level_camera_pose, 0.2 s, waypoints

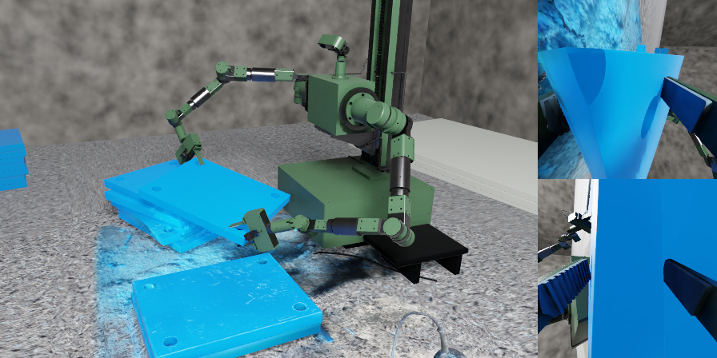R -338 710 2098, 41 59 -69, -56 76 32, 82. L -120 819 1624, -81 39 43, -38 -92 13, 75. Camera 965, 0 34 94, 100 0 0
R415678774541559431444576532082 L470705656419539543462408513075

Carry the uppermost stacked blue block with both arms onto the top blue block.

R416677774542559431445577532080 L470704656419539544463408512034
